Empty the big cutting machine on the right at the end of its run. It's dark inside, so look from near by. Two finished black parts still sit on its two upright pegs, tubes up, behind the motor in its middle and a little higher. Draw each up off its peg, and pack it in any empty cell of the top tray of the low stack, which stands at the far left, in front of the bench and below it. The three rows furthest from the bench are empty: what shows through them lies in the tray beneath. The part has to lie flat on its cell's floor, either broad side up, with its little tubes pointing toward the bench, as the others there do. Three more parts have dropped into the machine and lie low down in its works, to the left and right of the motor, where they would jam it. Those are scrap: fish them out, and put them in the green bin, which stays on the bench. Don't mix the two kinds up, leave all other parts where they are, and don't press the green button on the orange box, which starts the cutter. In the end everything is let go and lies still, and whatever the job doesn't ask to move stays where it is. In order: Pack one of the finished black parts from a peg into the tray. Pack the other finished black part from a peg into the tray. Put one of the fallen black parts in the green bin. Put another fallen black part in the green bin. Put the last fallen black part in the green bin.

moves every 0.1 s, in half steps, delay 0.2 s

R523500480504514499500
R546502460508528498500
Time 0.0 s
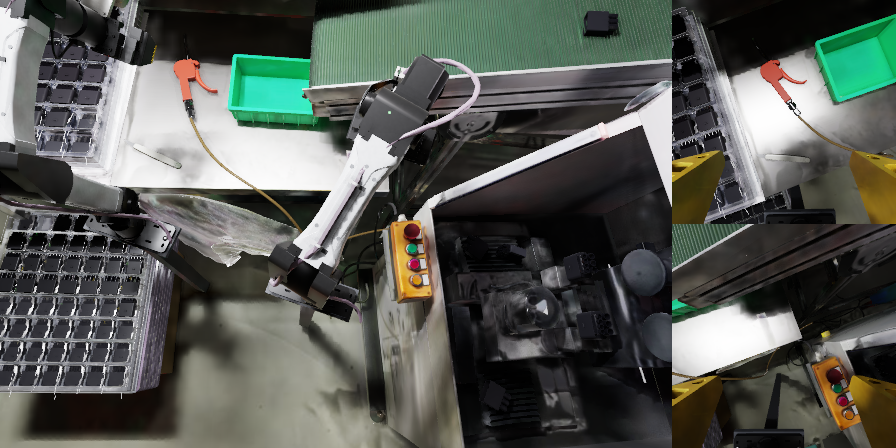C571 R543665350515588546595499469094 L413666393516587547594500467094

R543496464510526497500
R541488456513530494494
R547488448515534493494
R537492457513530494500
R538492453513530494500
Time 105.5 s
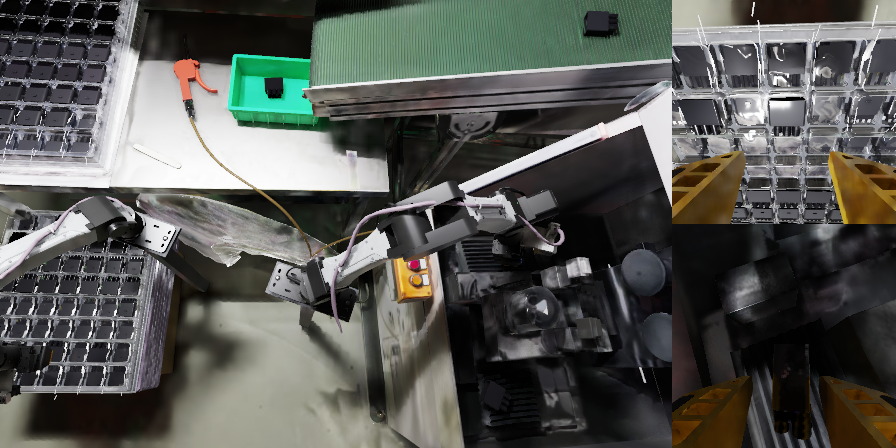C571 R636732315552584486474500403025 L330799251503600503400503502062

R499500498500502500478
R500500500500502500478
R500500500500500500478
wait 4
R480476504
R464454507
R449428510501500502490
R443404513503502501490
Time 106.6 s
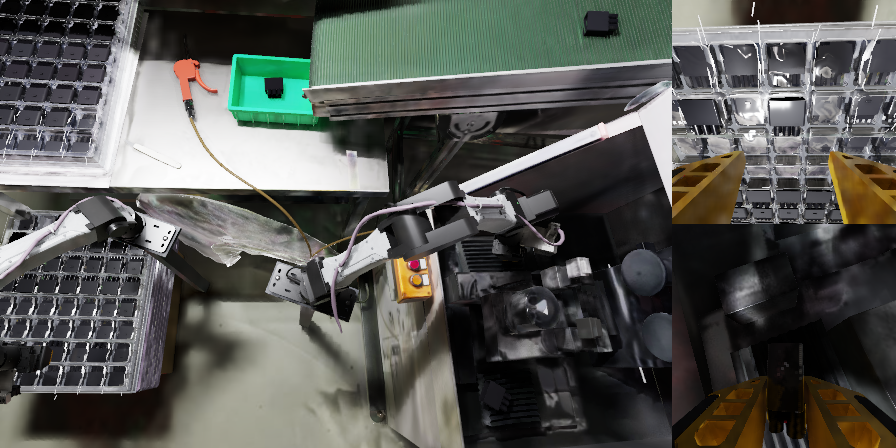C571 R635732314552584486474499403023 L330799251503600503400503502062

R439374519508500504490
R438354522513500508490
R439340519519500507490
R433338521523500507490
R411360515522496510490
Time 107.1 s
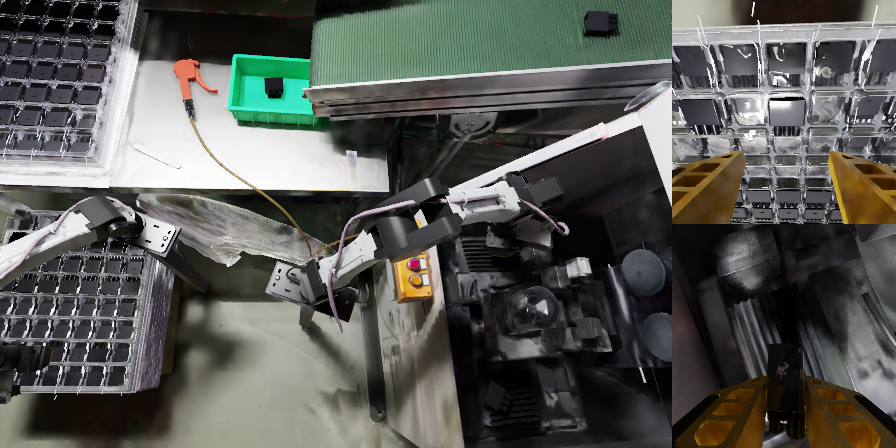C571 R620715314536592485474494404023 L330799251503600503400503502062

R397382511521492512490
R395416507518488511490
R404436509517488507490
R405454504515486508490
R420476504509486510490
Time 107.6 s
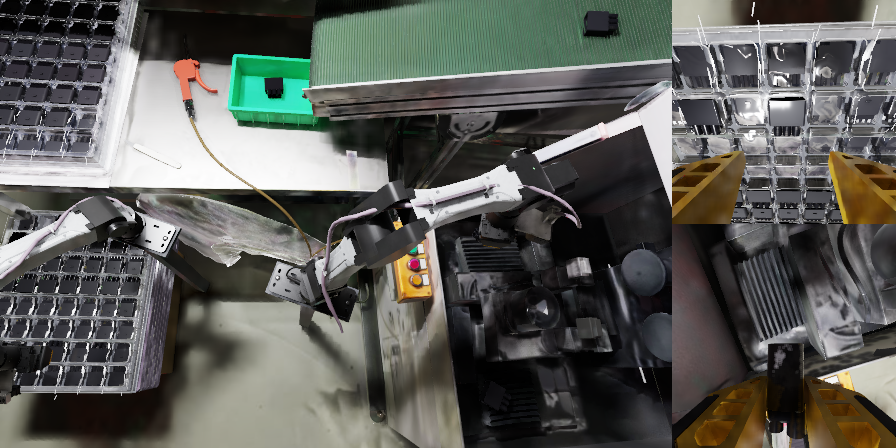C571 R604696313526596493476499403023 L330799251503600503400503502062

R418490505508482512490
R408498506507478515490
R390496505507474517490
R414490508507478510490
R417496517506472506490
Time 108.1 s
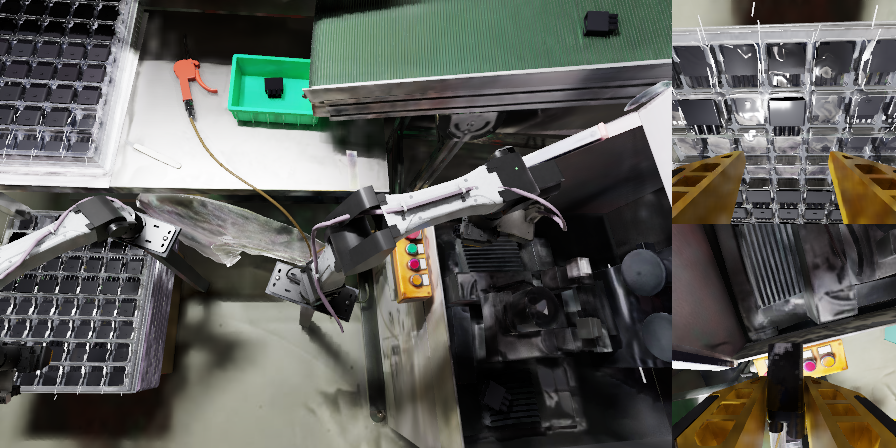C571 R587692312517599499483502401023 L330799251503600503400503502062

R410508526505464509490
R410512526504464511490
R419512536504458507490
R426518546502452506490
R427524554501446504490
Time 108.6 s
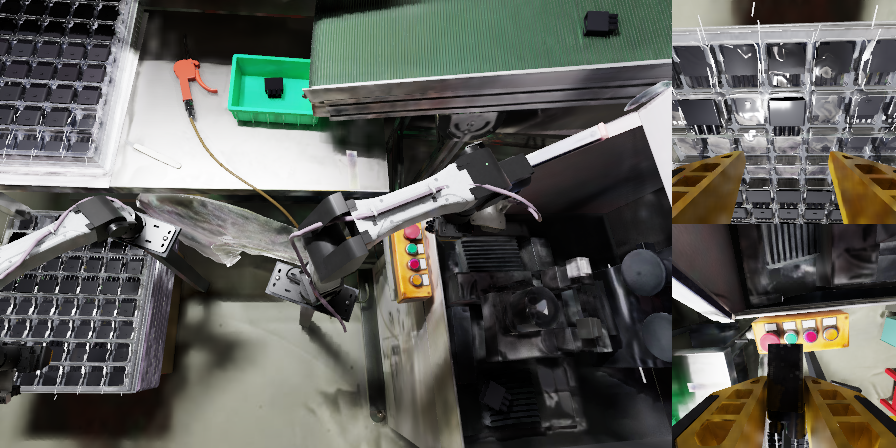C571 R576692316513599503499504400023 L330799251503600503400503502062

R429526556501444502490
R428524552500444500490
R427524548500444500490
R427524542500444500490
R426526538500444500490
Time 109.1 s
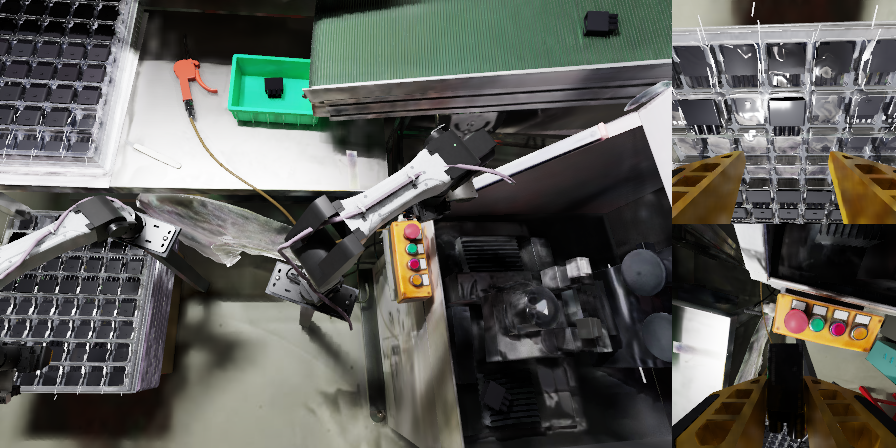C571 R564697328510599506532503405023 L330799251503600503400503502062

R425526534500444500490
R422526531500444500490
R420526525500444500490
R419526521500444500490
R418526519502444499490
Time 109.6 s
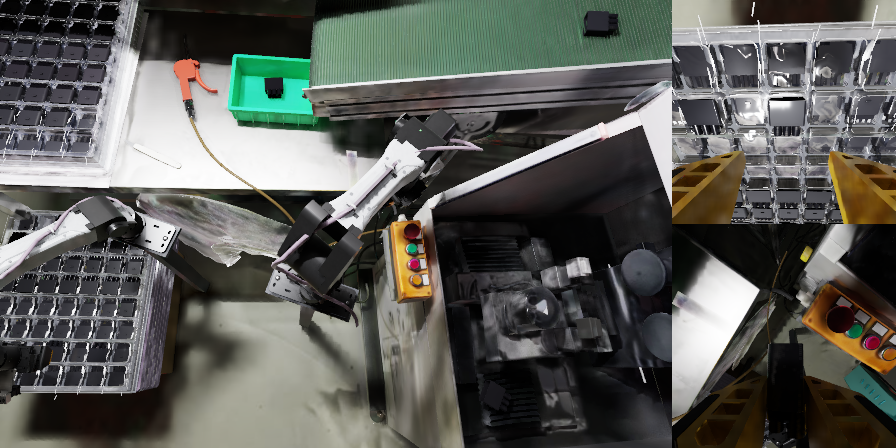C571 R552702337508599508563501422023 L330799251503600503400503502062

R418526519502444499490
R414524519502444499490
R410522520502444499490
R408520520502448499490
R407518518502450499490
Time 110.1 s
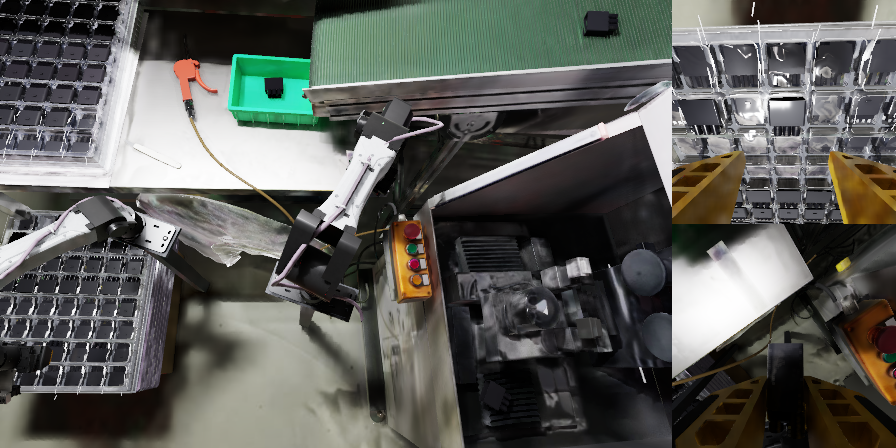C571 R538707345506599511587500450023 L330799251503600503400503502062

R429514507502464499490
R430512505502466499490
R422512505503464501490
R424512505503466501490
R421514502501466502490
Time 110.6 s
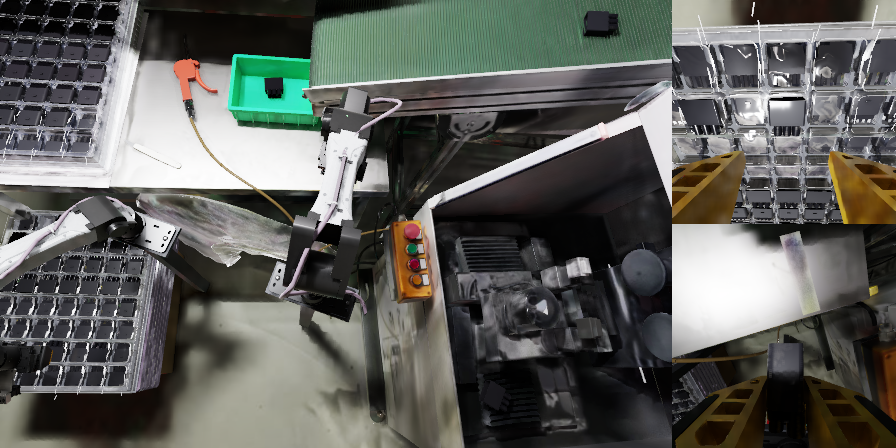C571 R522709351504599515597500477023 L330799251503600503400503502062

R416516501500466500490
R412516500500466500490
R413518502500470500490
R416516505503474501490
R417512509504474501490
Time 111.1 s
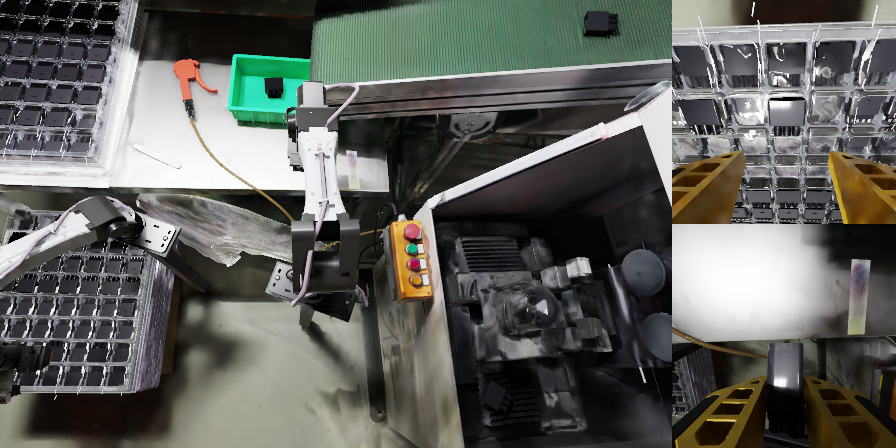C571 R505709355499598520600500502023 L330799251503600503400503502062

R443508505502484499490
R447502517506486500490
R442494535511486501490
R429490547515484502490
R449492531511490501490
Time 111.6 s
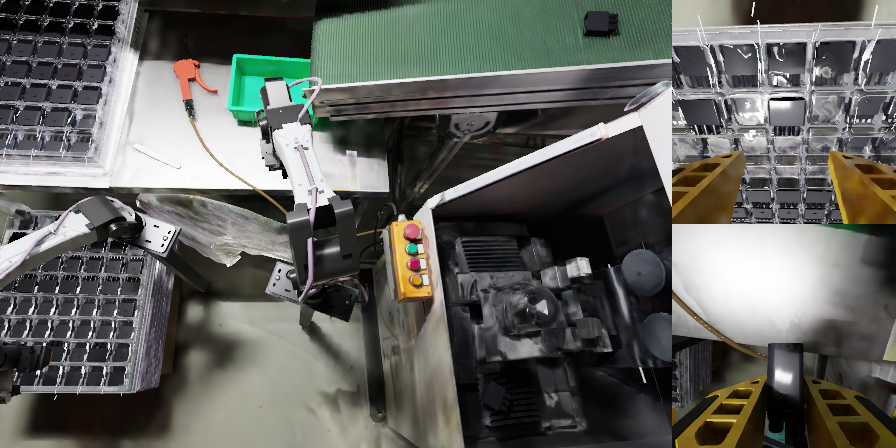C571 R491712359495598521598501518023 L330799251503600503400503502062

R460494540511494501490
R463492556513498500490
R456492573515496502490
R469494547511498501490
R478492551513500500490
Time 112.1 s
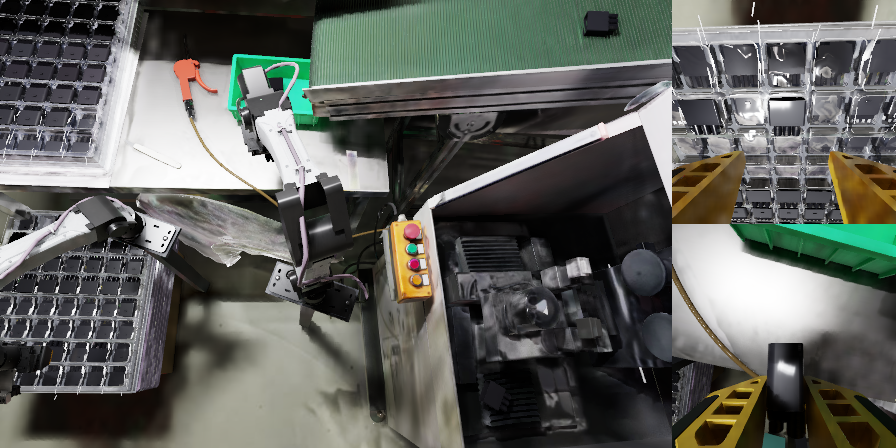C571 R480712370492595529597501525023 L330799251503600503400503502062

R484490564515504502490
R481490581517504501490
R491496557511504501490
R493494559511504501490
R494490569513506500490
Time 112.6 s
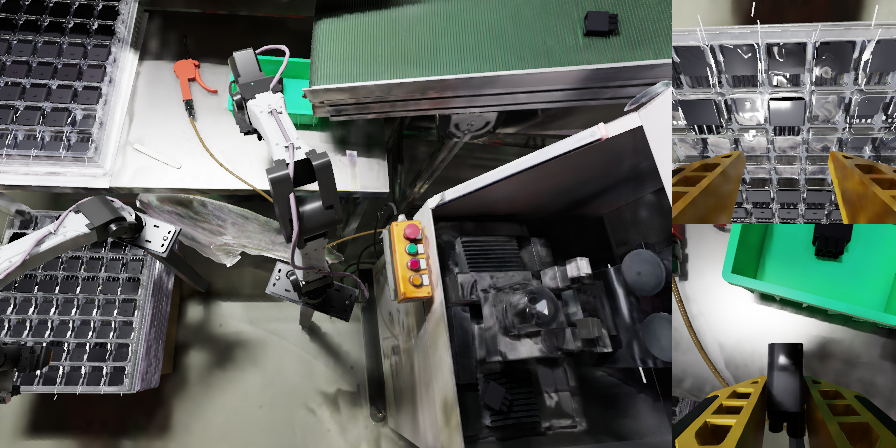C571 R475712384490592537597501525023 L330799251503600503400503502062

R494486588515508502490
R501492563511508501490
R501492563511508501490
R499490571513508502490
R496488587518510503490
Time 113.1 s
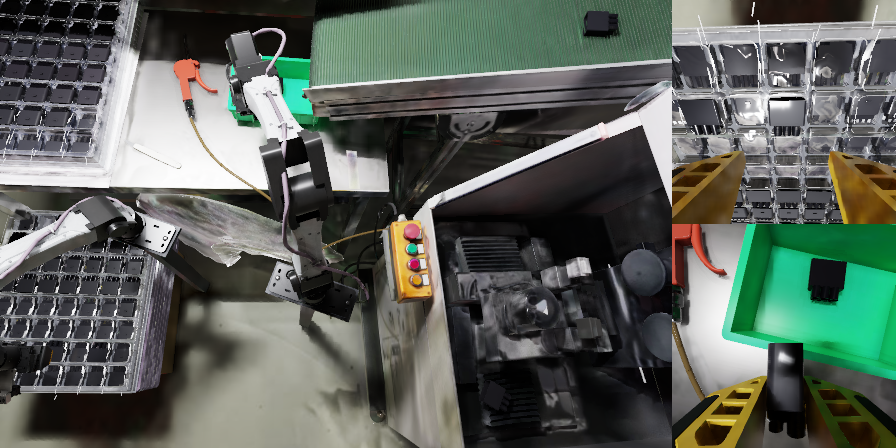C571 R472712397489590543597501523023 L330799251503600503400503502062

R501492563511508501490
R502498560509510501490
R499500571511510501490
R499504584513512502490
R502528573508512500490
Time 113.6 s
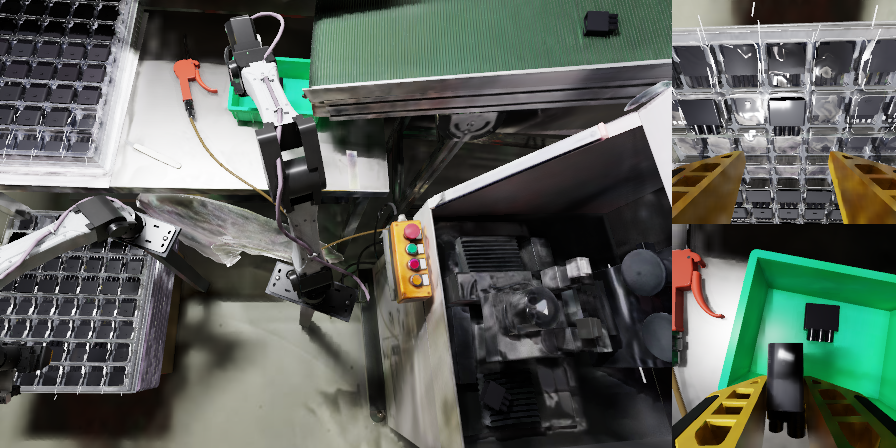C571 R469711414489585551598501520023 L330799251503600503400503502062

R505548557504512499490
R508560539499510498490
R509558529497510499490
R509544522497508499490
R510520518500508500490
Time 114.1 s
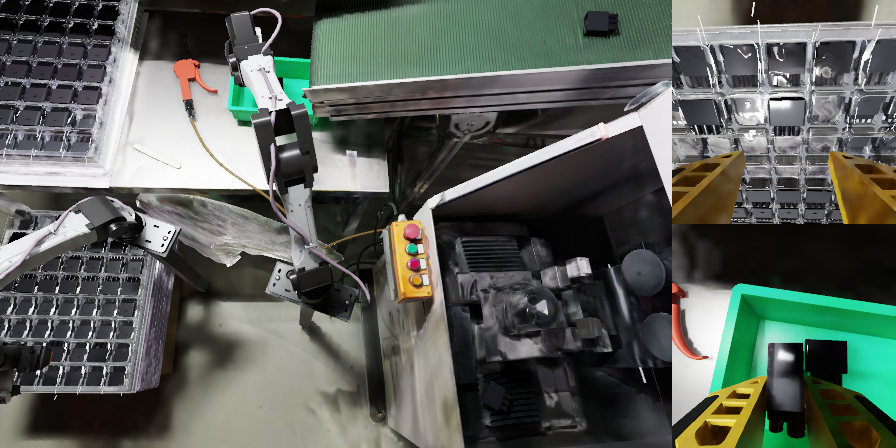C571 R468721424491584553599501516023 L330799251503600503400503502062

R507512517503506501490
R508510518503506501490
R507516517502506499490
R508520512500506500490
R507518510500506500490
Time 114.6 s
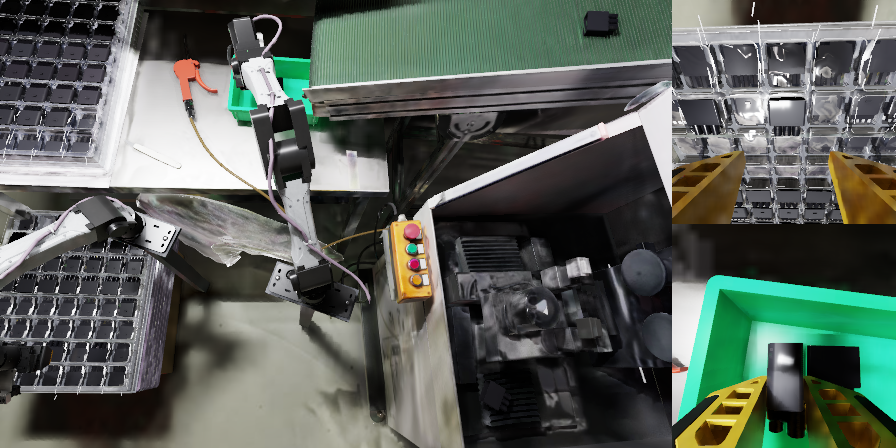C571 R469727427492585552599501514023 L330799251503600503400503502062

R508514512502506499490
R508510512502506499490
R508510512502506499490
R509506510
R509502508
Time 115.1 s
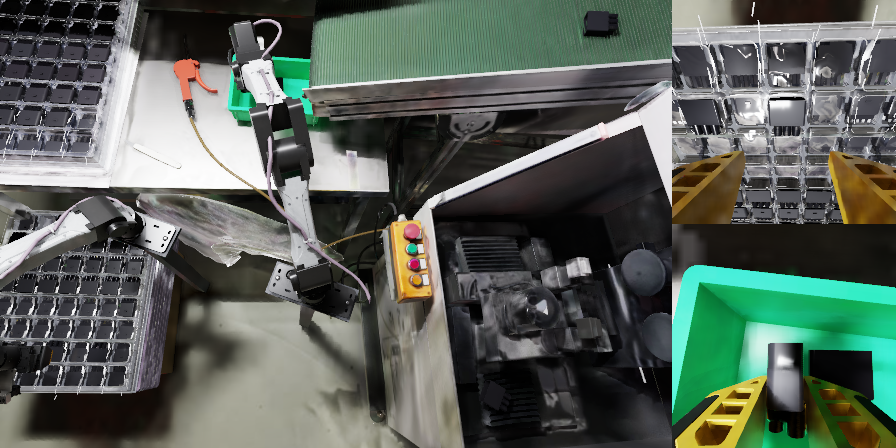C571 R468731428492585551599501513023 L330799251503600503400503502062

R510502505
R510502505
R510502505
R510502505
R508502504
R505502503
hold
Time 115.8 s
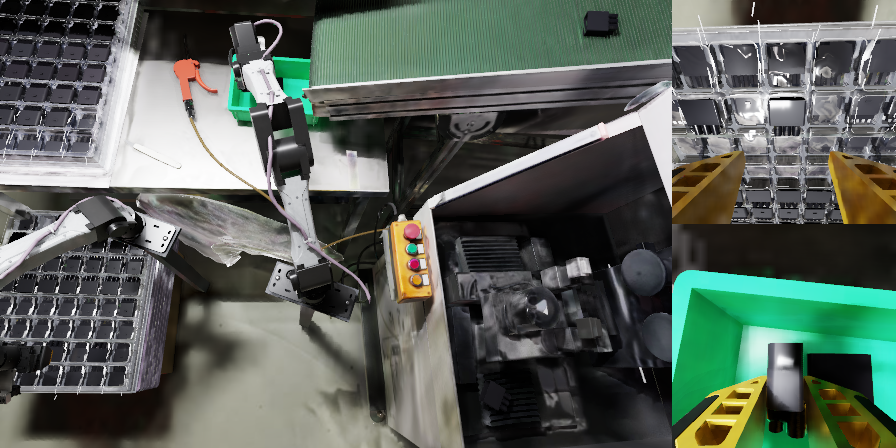C571 R469732429493585552599501512023 L330799251503600503400503502062

hold
hold
R500502500498500501515
R500502500498500501515
R499502498498500501513
R499498496
